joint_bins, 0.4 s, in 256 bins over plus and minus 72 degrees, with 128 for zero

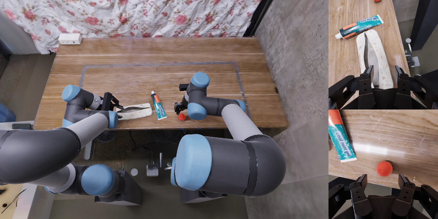R joints -189 -97 138 -129 -82 -16, 354 -137 84, -2 14 -99, 12 -98 -14, 60. L joints -185 -91 144 -152 -125 94, 359 212 95, 8 -58 -81, -97 14 -19, 40. Camera -119 2 1016, 47 -3 -88, -4 -100 1

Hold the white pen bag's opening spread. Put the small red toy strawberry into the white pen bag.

129 137 131 116 128 129 166 124 141 131 110 129 124 118
